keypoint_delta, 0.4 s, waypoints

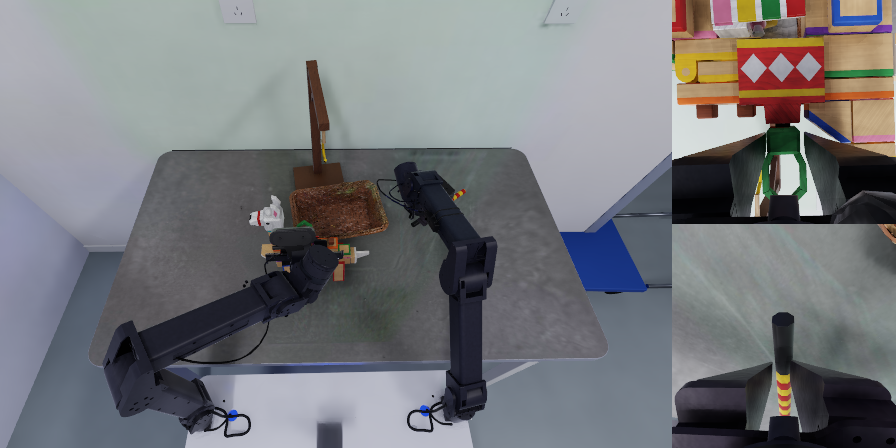R 272 867 612, 39 88 28, -59 0 81, 14. L -68 715 440, -5 39 92, -100 -2 -5, 28. Camera 955, 1 83 56, 100 -1 0

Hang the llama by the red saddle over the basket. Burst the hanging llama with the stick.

R504492499491499512508499489 L496482500517490503461488503
